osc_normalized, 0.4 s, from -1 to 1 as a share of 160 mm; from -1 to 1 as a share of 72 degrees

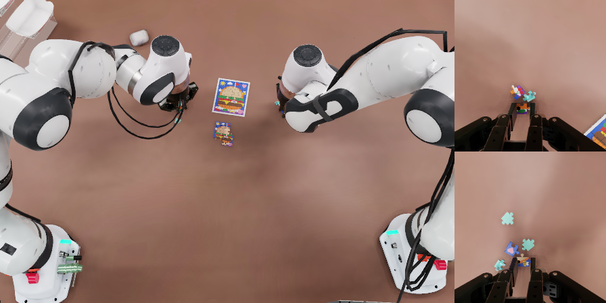R 415 -187 15, 5 1 -100, -94 -33 -5, 23. L 440 144 16, 1 0 -100, 50 -86 1, 19. Camera -187 17 1302, 34 -1 -94, -3 -100 0

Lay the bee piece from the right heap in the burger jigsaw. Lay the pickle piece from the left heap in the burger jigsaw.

[0.003, 0.003, 0.004, 0.000, 0.000, 0.000, 0.48, -0.001, -0.004, 0.001, 0.000, 0.000, 0.000, 0.56]
